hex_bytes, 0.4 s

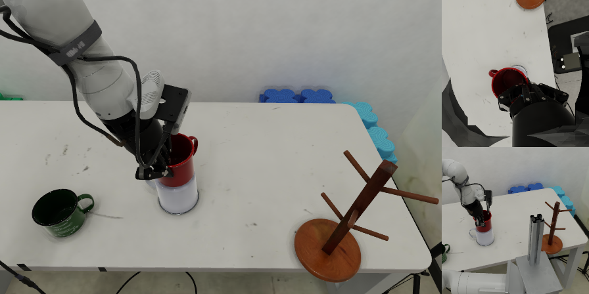R -110 470 370, 23 97 10, -18 14 -97, 8. Camera 637, 1 73 69, 100 -1 0

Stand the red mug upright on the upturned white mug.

80A7FC7E4804807804785
